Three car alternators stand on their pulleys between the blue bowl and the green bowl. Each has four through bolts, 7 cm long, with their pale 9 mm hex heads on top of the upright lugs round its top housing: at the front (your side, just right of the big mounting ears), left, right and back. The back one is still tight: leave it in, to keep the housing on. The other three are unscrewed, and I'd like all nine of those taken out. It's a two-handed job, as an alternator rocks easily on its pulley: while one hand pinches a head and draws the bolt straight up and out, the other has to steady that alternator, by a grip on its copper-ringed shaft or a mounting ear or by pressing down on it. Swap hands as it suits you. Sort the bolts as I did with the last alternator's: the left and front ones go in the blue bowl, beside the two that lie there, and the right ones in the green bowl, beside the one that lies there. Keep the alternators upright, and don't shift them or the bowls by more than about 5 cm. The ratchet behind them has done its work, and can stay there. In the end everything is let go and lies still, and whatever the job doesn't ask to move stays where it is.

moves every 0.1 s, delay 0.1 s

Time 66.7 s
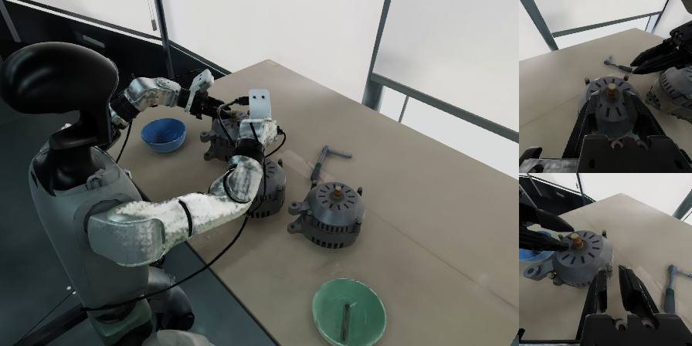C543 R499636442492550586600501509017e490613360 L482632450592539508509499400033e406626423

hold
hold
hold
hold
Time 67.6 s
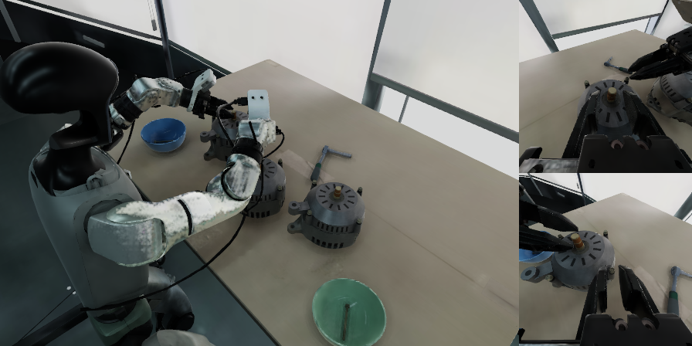C543 R498637443491550586600501510017e488613362 L484632450592538508509499400033e408627424

R501505501 L504507500500500501489
R501507501 L503507499500500501489
R500508501 L503508499500500501494
R500507500 L502507499
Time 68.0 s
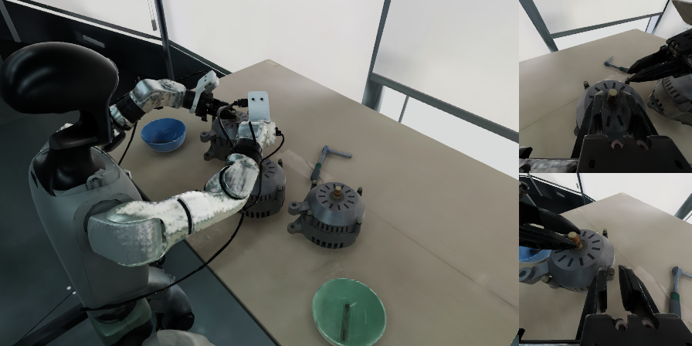C543 R498639444491550586600501510017e488613362 L486634451592539508510499400023e409627423

R501505499 L501505499
R501504499 L501505499
R500504499 L500505499
R500503499 L500505499
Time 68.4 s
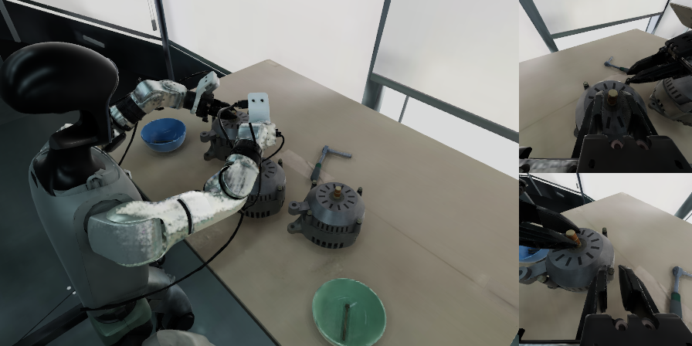C543 R499639444491550586600500510017e487613362 L486634451592538509510499400023e409627423

R500503499 L500505499
R500502500 L500504499
L500503500
hold
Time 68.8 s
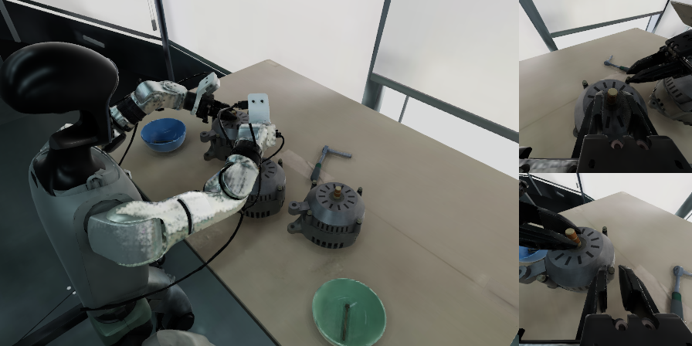C543 R498640444491550586600501510017e487613362 L486635450592539508509499400023e409627423

hold
hold
hold
R500500500500500500483 L500501499500500500478
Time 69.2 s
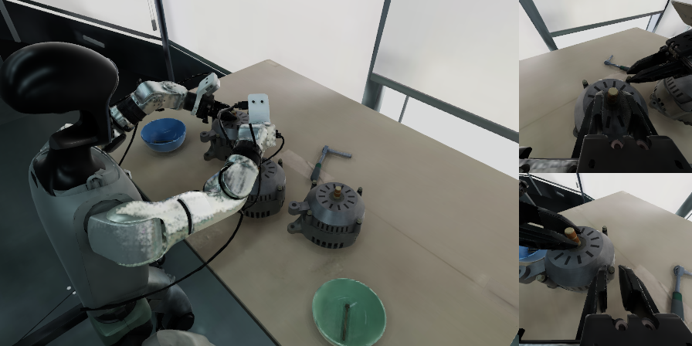C543 R499640444491550586600501509017e487613362 L486635451592539509510499400023e409627423

R500500500500500500483 L500500500500500500478
R500500500500500500492 L500500499500500500488
R500500500500500500493 L500500499500500500488
R500500500500500500493 L500500499500500500488
hold
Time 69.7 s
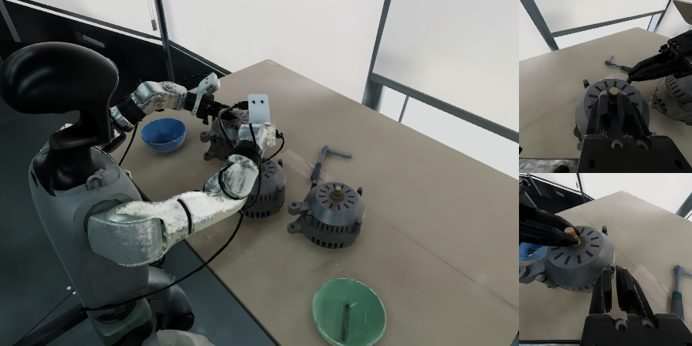C543 R499640444491550586600501509008e487613362 L486635451591539510510500401013e409628423

R500492500
R500483500
R499471500
R500463500
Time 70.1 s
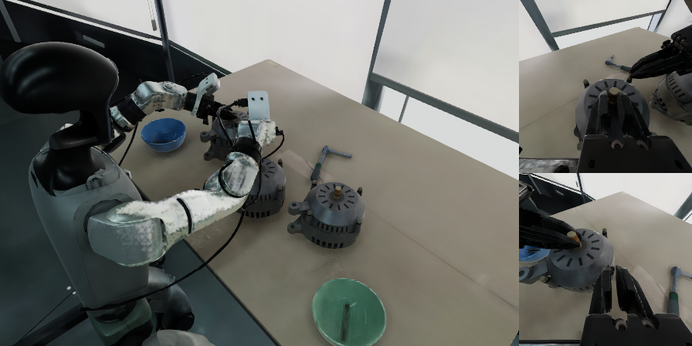C543 R499637444492551586599499510008e487611363 L486635451591539510511500401013e409628423

R500461499
R500461499
R502469493
R505475488
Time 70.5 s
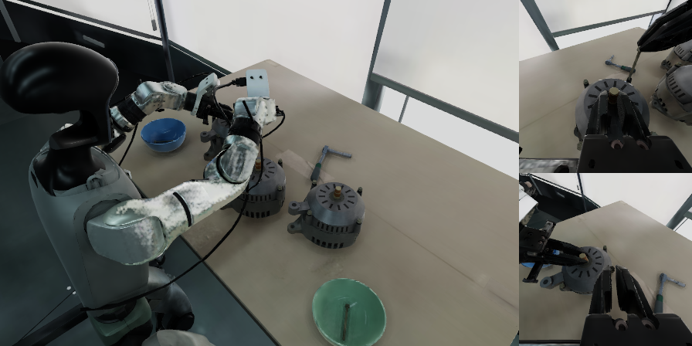C543 R499624444492551586599498510008e488604363 L486635451591539510511500401013e409628423

R507482477499500501493
R507485470
R508487465499499500493
R506490464499499500493
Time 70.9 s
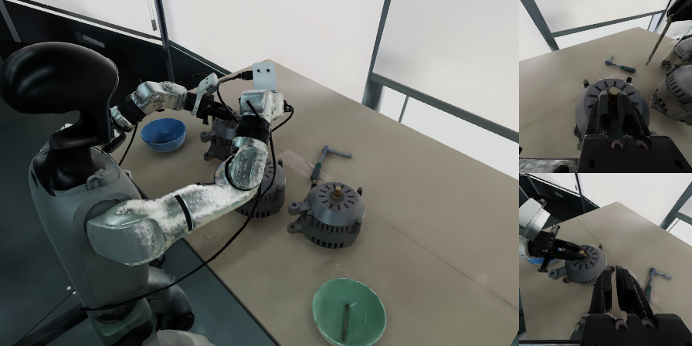C543 R503618436494552585600498509008e493602357 L486635451591539510511500401013e409628423

R506491464499499499493
R507493463498499499493
R508494463498500499493
R509495462498500499493
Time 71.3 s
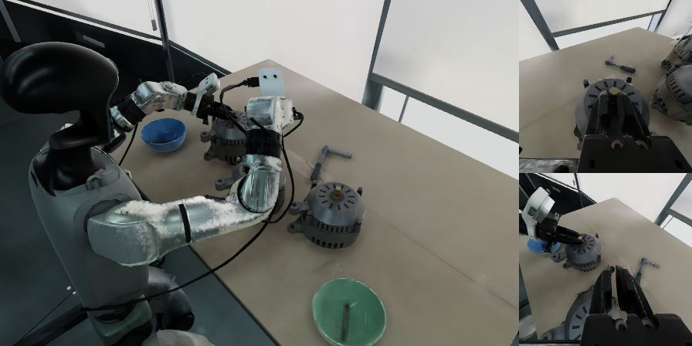C543 R507615423496554584600495508008e499603347 L486635451591539510511500401013e409628423

R508496462498499499493
R509496463498499498493
R509498463498499498493
R509499463498500498493
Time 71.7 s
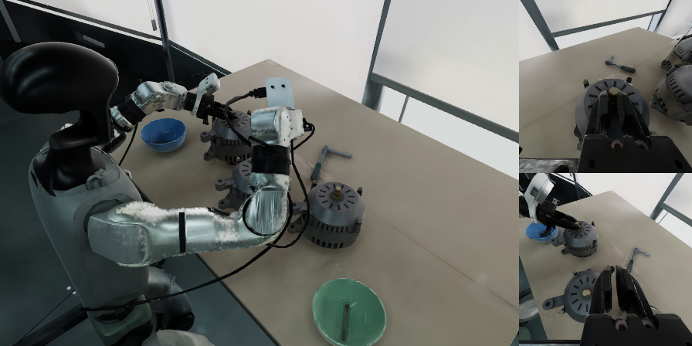C543 R512614409499557582599491508008e502603336 L486635451591539510511500401013e409628423

R509499462498500498493
R509499463498500498493
R511499463499500498493
R511500464499499498493
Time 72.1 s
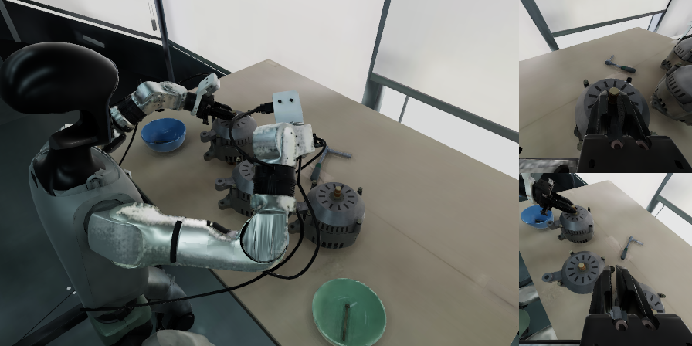C543 R516615395502561579599488507008e502602324 L486635451591539510511500401013e409628423

R511500464499499497493
R511500465498500496493
R512501465498500496493
R513502465498500495493
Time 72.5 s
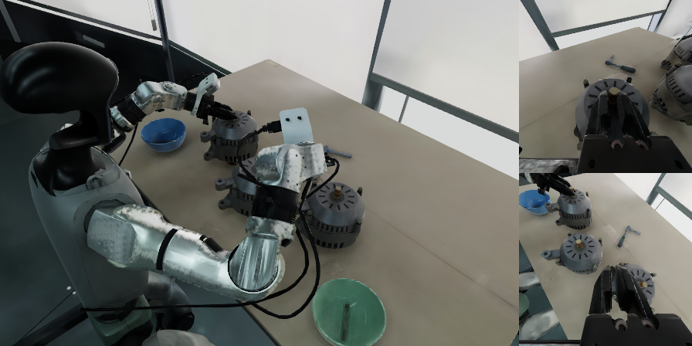C543 R519617382503564577599485509008e500601313 L486635451591539510511500401013e409628423

R515503464498501494493
R514502465499501494493
R514502465499500493493
R513501467500500493493
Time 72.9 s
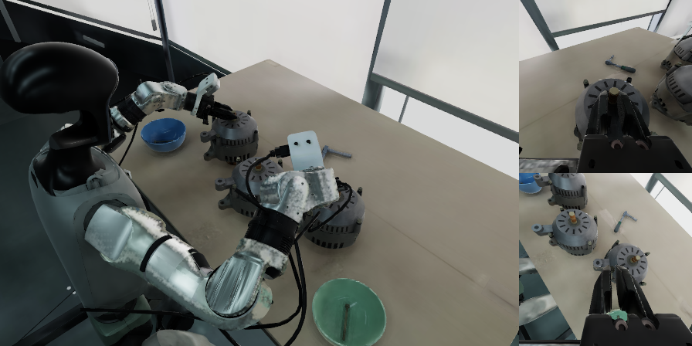C543 R524621369507569572598481508008e494598303 L486635451591539510511500401013e409628423

R513500469500500493493
R514498471501500492493
R515496474502499490493e490511487
R517494475502499488493e494523487
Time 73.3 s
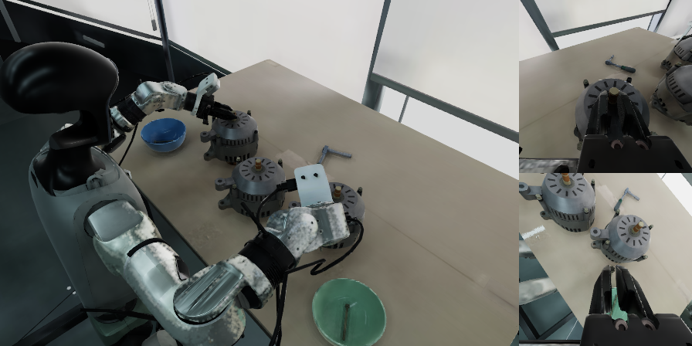C543 R527629355509573568597480509008e487595296 L486635451591539510511500401013e409628423

R519499472499500487493
R518511467495502490493
R516517468495502491493
R515520469495502491493
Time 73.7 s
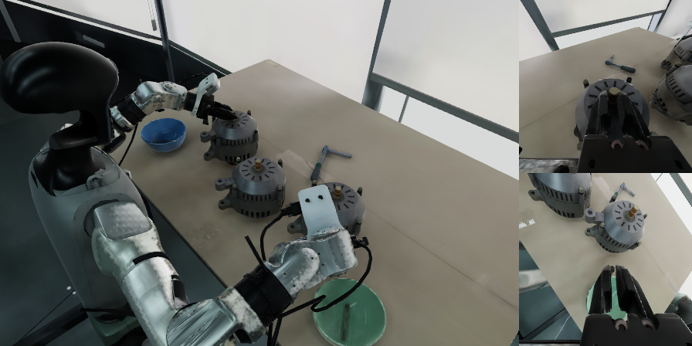C543 R531632346515572568595470510008e485603291 L486635451591539510511500401013e409628423

R514525472494502492493
R513528474494502492493
R510530479494502493493
R507530482494502494493
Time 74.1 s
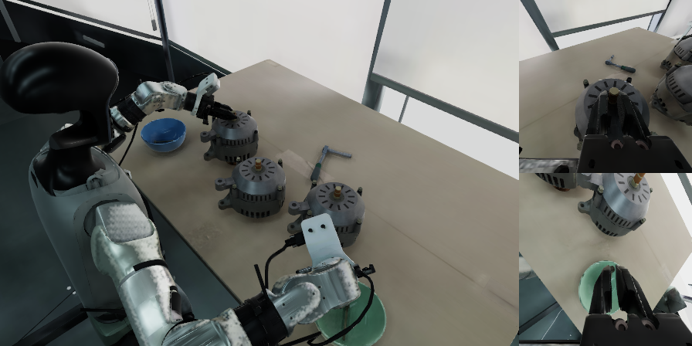C543 R535641338523574564592462511008e482608289 L486635451591539510511500401013e409628423

R505525486495502495493
R504516489496502497493
R503513491497502498493
R503512492497502498493
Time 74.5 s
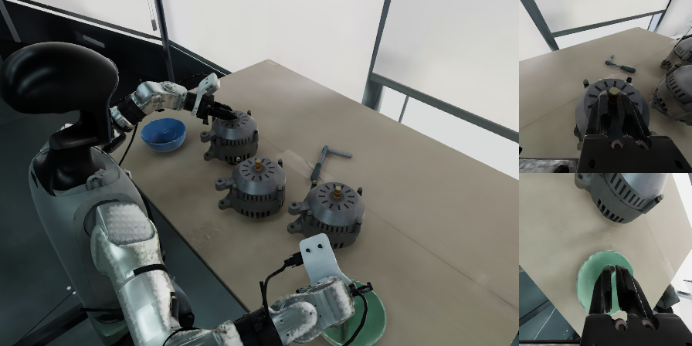C543 R536648335527575561590458512008e481611289 L486635451591539510511500401013e409628423

R503512493497502497493
R503510493497502497493
R503509494498502498493
R502509494498501498493
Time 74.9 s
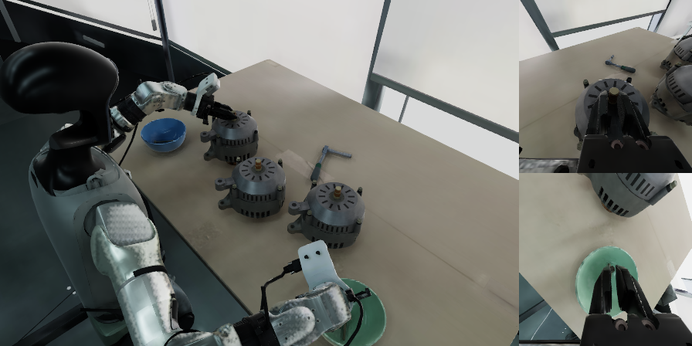C543 R536652334529576559589456512008e481612289 L486635451591539510511500401013e409628423

R502509494498502498493
R503508493497502498493
R502505494498502499514
R502502494498502500514
